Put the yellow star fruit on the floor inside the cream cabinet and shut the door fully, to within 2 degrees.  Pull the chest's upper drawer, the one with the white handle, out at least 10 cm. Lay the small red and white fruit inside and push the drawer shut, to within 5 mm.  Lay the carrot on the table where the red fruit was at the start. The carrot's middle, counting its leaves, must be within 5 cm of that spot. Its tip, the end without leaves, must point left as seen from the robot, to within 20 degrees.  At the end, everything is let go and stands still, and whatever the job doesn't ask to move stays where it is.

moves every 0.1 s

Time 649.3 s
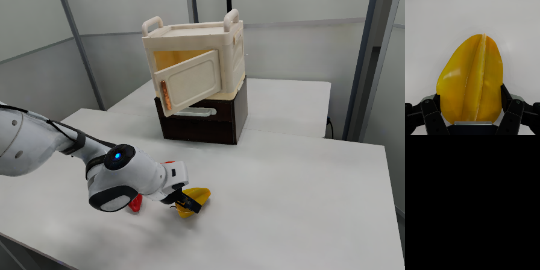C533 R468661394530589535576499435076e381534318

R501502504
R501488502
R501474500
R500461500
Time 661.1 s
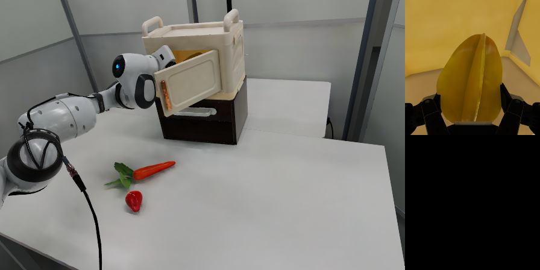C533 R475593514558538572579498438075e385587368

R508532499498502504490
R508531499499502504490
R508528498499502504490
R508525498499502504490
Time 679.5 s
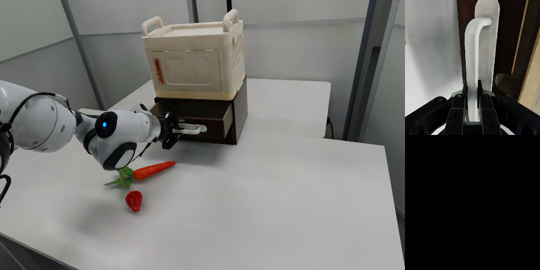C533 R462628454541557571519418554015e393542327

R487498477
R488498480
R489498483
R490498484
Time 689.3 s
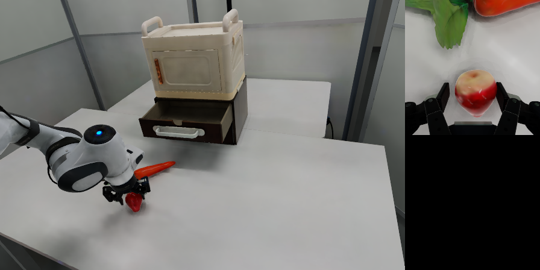C533 R418661405491595528597502524070e370530310

R504505505502501498505
R504504505502501498460
R504503505502500498460
R503504504501500498460
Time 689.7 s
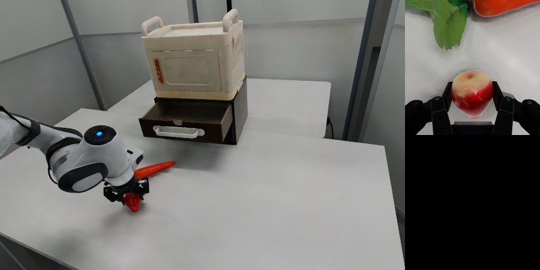C533 R418662406491595529597502523060e371530310

R503504504501500498460
R503504504501500498460
R503504504501500498460
R503504504501500498460
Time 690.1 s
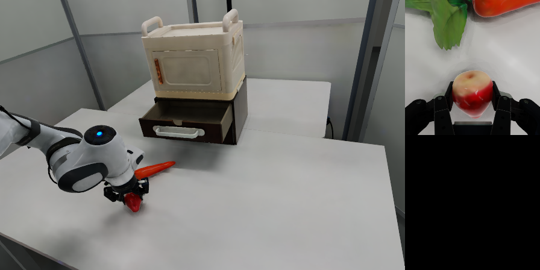C533 R418662406491595529597502523054e371530310

R503504504
R503504504
R503504503
R502504501
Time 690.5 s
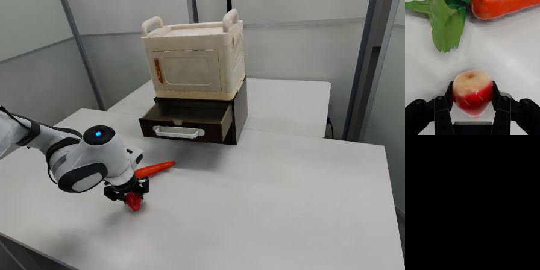C533 R418662407492595530597501523054e371530310

R502484500
R501464499
R501445499
R498429497
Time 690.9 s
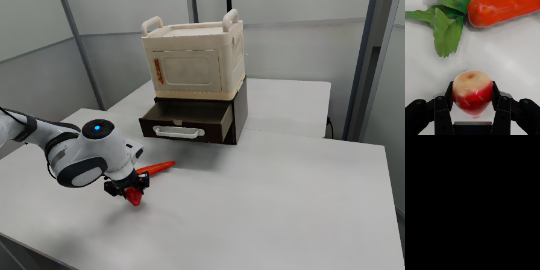C533 R419657408493595531597500524054e369530309

R497442495
R496462492
R495482491
R496495491497501501490
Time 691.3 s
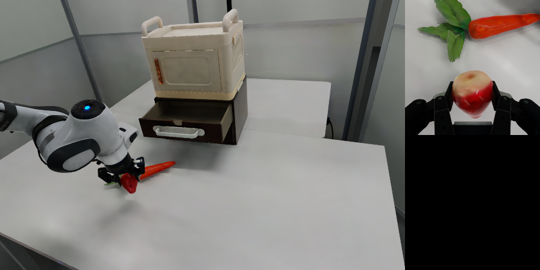C533 R419643409493594533597499524054e362528302

R497499491496501501490
R498499491496501501490
R497499491496500501490
R497499491497500501490
R497499492497500501490
R497499492497500501490
R497499492497500501490
R497499492497500501490
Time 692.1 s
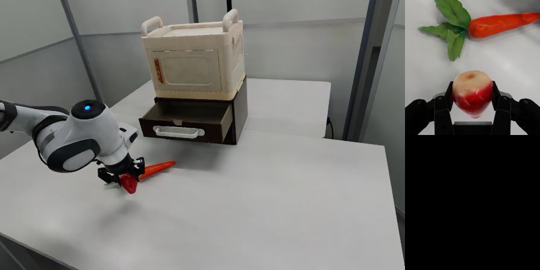C533 R419643409493594533597499524054e362528302

R497499492497500501490
R498498493497500500490
R499497495
R499497497
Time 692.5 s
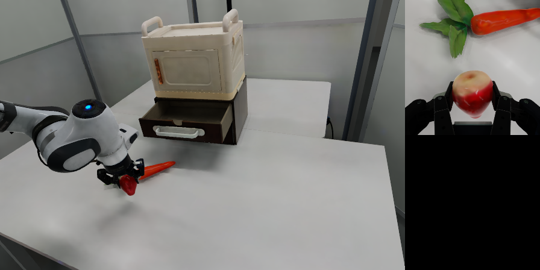C533 R419644407492595530597500524054e362528302

R499497498
R499497498
R499497498
R499497498
R499497498
R499497498
R500498499
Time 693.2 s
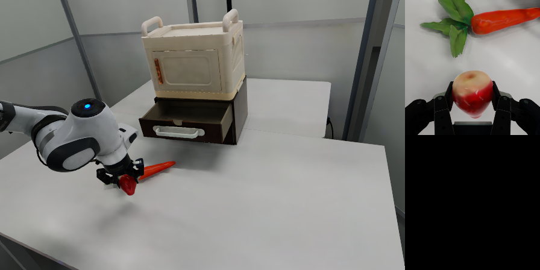C533 R419643407492595530597500524054e361528301

R500499499
hold
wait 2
R513485510501506500490
R527470521501511500490
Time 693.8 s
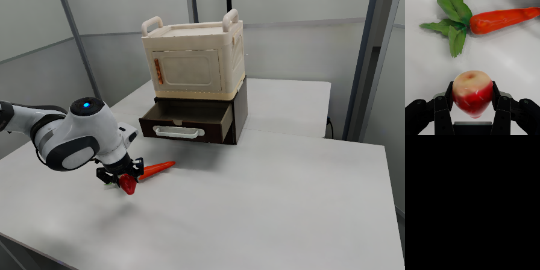C533 R420641407494595530598500521054e361528301

R539455532502514500490
R546448539503516501490
R549448542503516501490
R551452544502516502490
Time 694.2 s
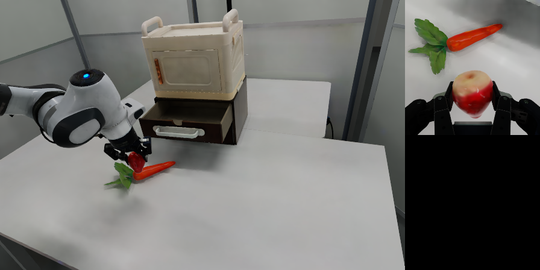C533 R431625416501594533600497505054e363528302

R552455545502516503490
R553456547502517503490
R553460550502516503490
R551463553502516503490
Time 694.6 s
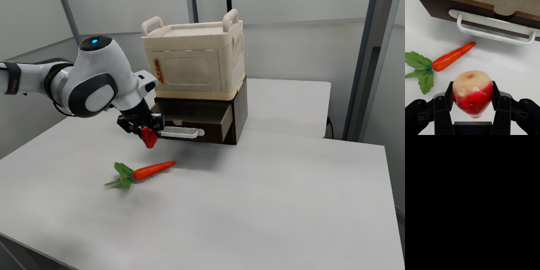C533 R442611424506594535599497490054e369529306

R544474555502514503490
R538484557502512503490
R532493555502510503490
R528500557502508503490
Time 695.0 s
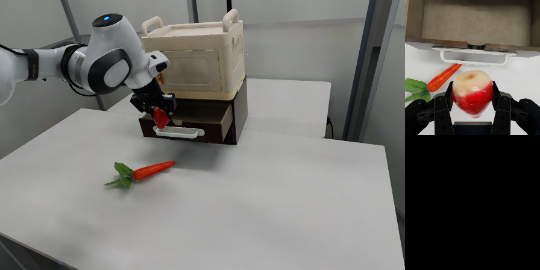C533 R453602436511593535597498475054e378532314

R526504558501508502490
R525506560501508502490
R519508548501505502490
R519510549501505502490
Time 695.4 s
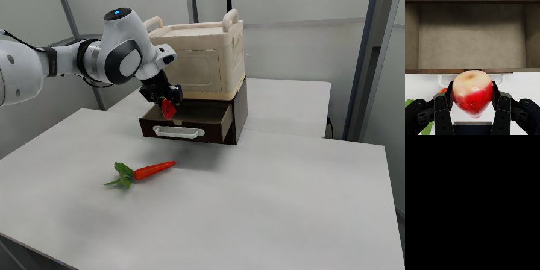C533 R458601450514592536594498467054e386538324

R520511550501505502490
R522511553501506501490
R521521555501506501490
R521531554501505501490
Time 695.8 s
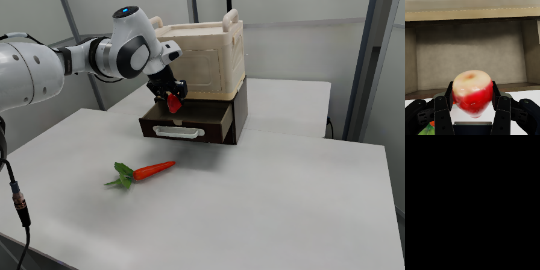C533 R462602461516592536592499461054e391544333

R517530542500503501490
R515538534
R513544528
R510537521
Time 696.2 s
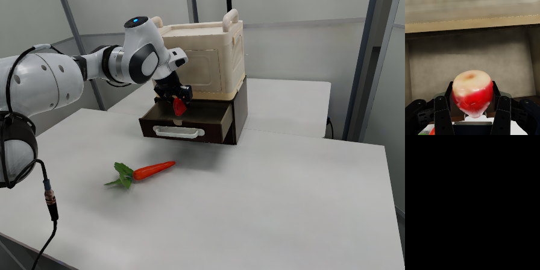C533 R465611469516593534591499459054e395552341

R510538521
R509536521
R509534520
R509533520
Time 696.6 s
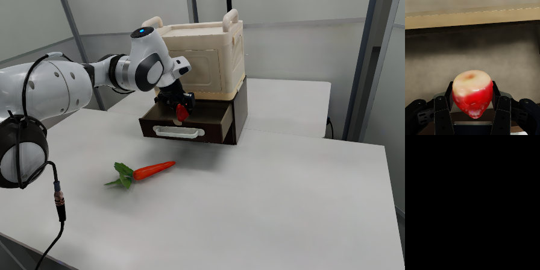C533 R465618471516593533591499459054e396555344

R508531519
R508527518
R507524516
R507522515
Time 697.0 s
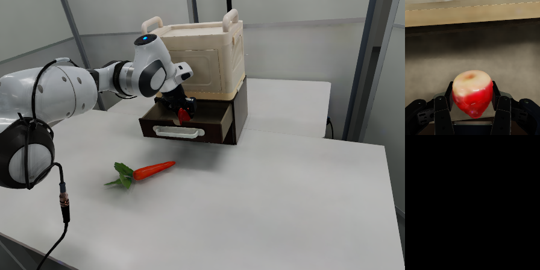C533 R466623472516593533591499459054e397557346

R507521515
R506521515
R506521515
R506520514
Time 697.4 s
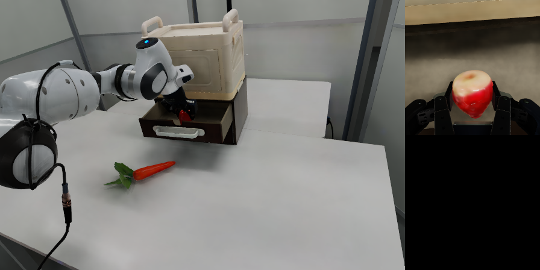C533 R466626473516593533591499459054e397559347

R506517513
R506515513
R505513512
R505512512
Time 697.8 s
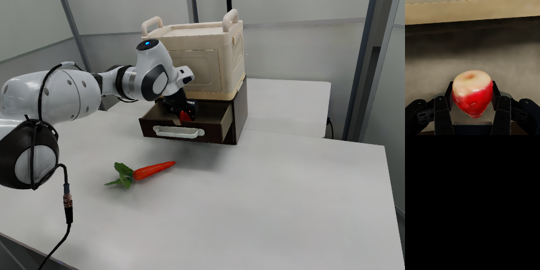C533 R467627474516593533591499459054e398559347

R505512512
R505512511
R505513511
R505513511
R504513511
R504513511
R504513511
R504513511
R505513511
R504512510
R503509508
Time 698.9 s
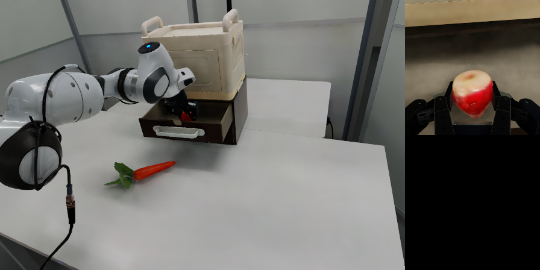C533 R468629475517593534591498459054e398561348

R501504506
R501502505
R500501504
R500502504
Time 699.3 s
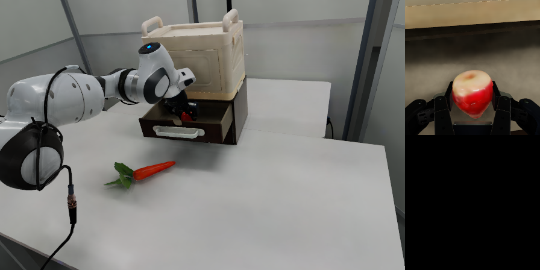C533 R468629476517592534591498459054e398561348

R500503503
R500503503
R501503503
R501503503
R500503503
R500503504
R500503504
R500503504501500501521
R500503503501500501521
R500503503501500501521
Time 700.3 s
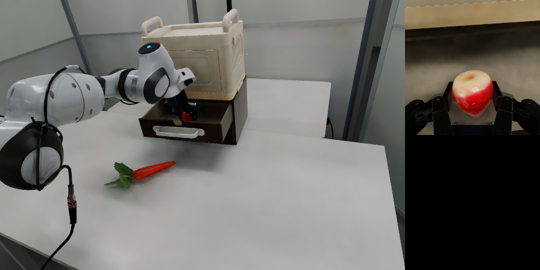C533 R468629476517592534591498459064e398561348

R500503503501500501517
R500503503
R500503503
R500503503
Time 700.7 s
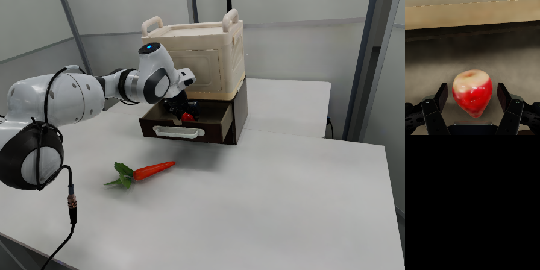C533 R468629476517592534591498459075e398561349

R500502503
R500501502
hold
hold
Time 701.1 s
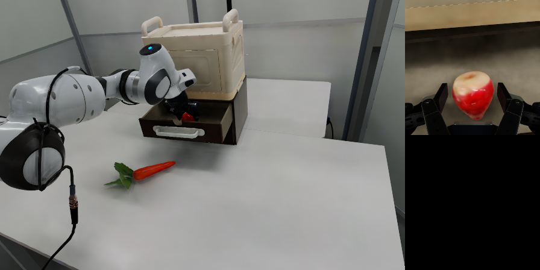C533 R468630477517592535591499458075e398562349

hold
R498481495
R496463489
R493449482
R489441473499499501500
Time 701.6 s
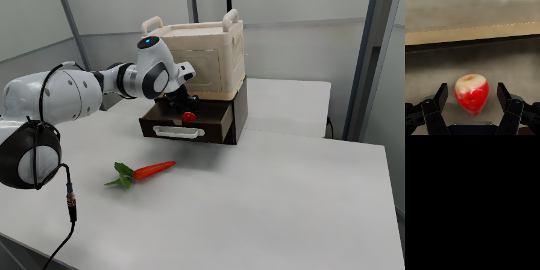C533 R469621477518591538591500458075e397559347

R484451460501497500500
R480465450503496499500
R479483447502496499500
R477496441504496498500
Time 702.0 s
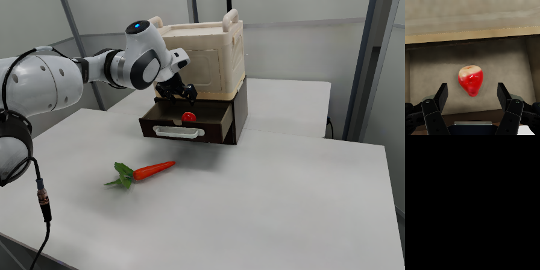C533 R467608470518589543591501459075e393549339

R475503437506495497500
R473507433507494496500
R475507441504495497500
R475516445505495496500
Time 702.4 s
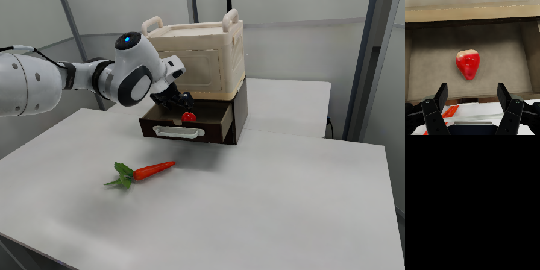C533 R464609458519584550593502462075e387540328

R475524452508495495500
R479536465509494495500
R483544475508494495500
R490534496504495496500
